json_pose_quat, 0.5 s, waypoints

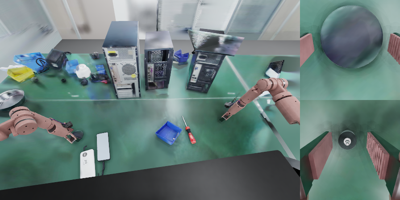R 440 -559 29, 9 5 -99, 55 -83 1, 41. L 441 376 15, 14 -19 -97, -79 -61 0, 79. Base. Head -6 50. Camera 61 -8 756, 62 -10 -78, -13 -99 2
{"right": {"position": [0.440, -0.559, 0.029], "rotation": [0.010, -0.956, -0.287, -0.053], "gripper": 0.041}, "left": {"position": [0.441, 0.376, 0.015], "rotation": [0.052, 0.892, -0.437, 0.106], "gripper": 0.079}, "base": [0.000, 0.000, 0.000], "head": [-0.103, 0.873]}

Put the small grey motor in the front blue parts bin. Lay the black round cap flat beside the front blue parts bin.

{"right": {"position": [0.441, -0.558, 0.023], "rotation": [0.011, -0.956, -0.287, -0.052], "gripper": 0.040}, "left": {"position": [0.442, 0.374, 0.008], "rotation": [0.053, 0.892, -0.437, 0.105], "gripper": 0.081}, "head": [-0.103, 0.871]}
